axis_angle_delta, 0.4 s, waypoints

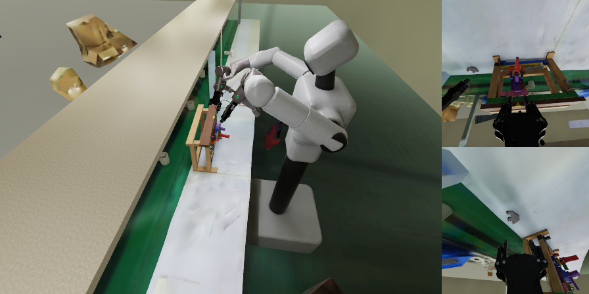R 522 -323 113, 21 32 -92, -83 56 0, 59. L 425 -85 230, 50 5 -86, -3 100 4, 32. Camera 303 798 906, 10 -70 -71, -99 -15 0

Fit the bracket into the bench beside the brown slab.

right position: 0.3 -2.0 -5.3; rotation: -0.77 0.24 0.58 9.6; gripper: 6.0
left position: 0.1 0.0 0.0; rotation: 0.40 -0.90 -0.14 0.2; gripper: 3.1
